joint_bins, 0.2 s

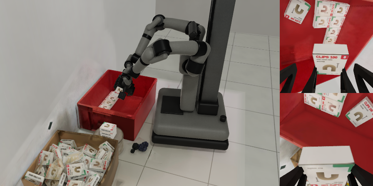R joints -98 16 -114 -91 -118 -16 0, 443 9 282, 43 31 -85, -90 2 -44, 56. L joints -107 30 -122 -98 -123 -5 6, 416 74 316, 39 -34 -85, 91 1 42, 85. Camera 93 1577 1354, 11 -82 -56, -99 -13 0

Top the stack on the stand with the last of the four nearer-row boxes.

125 126 126 128 130 129 127 124 127 128 128 127 128 127 127 243
